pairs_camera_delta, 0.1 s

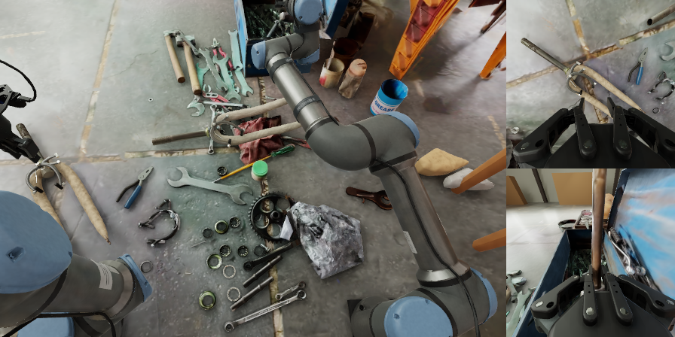R 135 -623 1082, -8 -56 83, 100 -4 6, 19. L -612 -32 786, -3 48 88, 97 22 -8, 48. Camera 880, 4 -47 -88

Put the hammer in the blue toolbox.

R: position x=-1 y=+5 z=+14 grip=-19 | L: position x=+0 y=+0 z=+0 grip=-1
